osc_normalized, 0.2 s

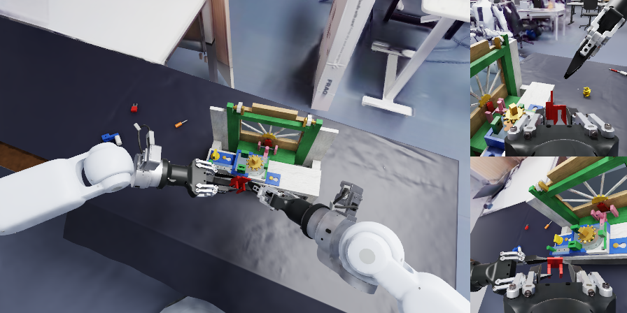R 447 -20 241, 40 71 -58, 26 -70 -67, 45. L 452 42 201, 32 -84 -45, -93 -37 2, 32. Camera 198 -45 898, 42 14 -90, 31 -95 0

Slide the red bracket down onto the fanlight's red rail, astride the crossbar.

[0.000, 0.000, 0.000, 0.000, 0.000, 0.000, 0.00, -0.001, 0.002, 0.003, 0.000, 0.000, 0.000, 0.54]
